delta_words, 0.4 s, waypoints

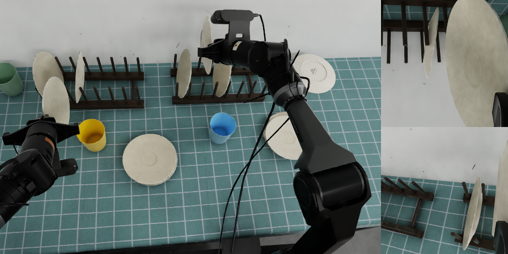R 110 627 511, -37 69 62, 93 24 28, 3. L -274 676 319, -27 63 73, -96 -11 -26, 3. Camera 910, 8 90 42, 100 -9 0

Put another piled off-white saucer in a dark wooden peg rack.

R left 11 down 4 away 9 tipnear 3 cw 1 tipleft 1 close 3 L left 16 down 10 near 3 tipnear 2 ccw 1 tipleft 6 close 3
